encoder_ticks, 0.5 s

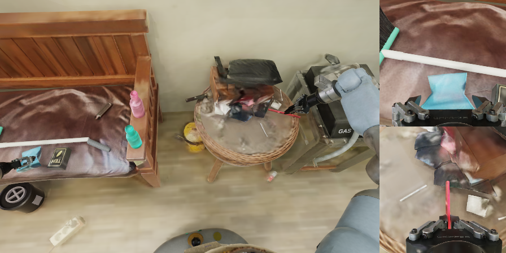R joints 14 31 -53 34 31 1 -75, 558 -544 85, 23 40 -89, 85 -52 -1, 7. L joints 144 22 -81 -56 -100 23 14, 597 648 70, 58 4 -81, 5 -100 -1, 93. Camera 120 27 939, 48 -11 -87, -23 -97 0
2208,2400,1442,2437,2399,2061,1193,7,3689,2296,1127,1409,913,2313,2206,93

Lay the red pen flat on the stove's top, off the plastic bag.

2291,2255,1467,2611,2412,1774,1254,0,3621,2175,1099,1031,849,2242,1859,81
